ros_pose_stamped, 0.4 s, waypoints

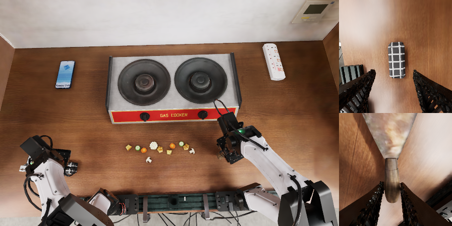R 184 -208 49, 2 -6 -100, -91 -42 1, 30. L 138 449 75, 3 36 -93, 100 -10 -1, 79. Camera 31 23 899, 36 -1 -93, -3 -100 -1
right_pose: {position: {x: 0.1844, y: -0.2078, z: 0.0488}, orientation: {x: 0.843, y: -0.536, z: 0.025, w: 0.021}}
right_gripper: {position: 0.0297}
left_pose: {position: {x: 0.1383, y: 0.4492, z: 0.0747}, orientation: {x: -0.729, y: -0.659, z: -0.133, w: 0.126}}
left_gripper: {position: 0.0790}

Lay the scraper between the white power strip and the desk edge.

right_pose: {position: {x: 0.2027, y: -0.3569, z: 0.0766}, orientation: {x: 0.960, y: -0.276, z: 0.041, w: 0.009}}
right_gripper: {position: 0.0000}
left_pose: {position: {x: 0.1383, y: 0.4493, z: 0.0749}, orientation: {x: -0.729, y: -0.659, z: -0.133, w: 0.126}}
left_gripper: {position: 0.0797}
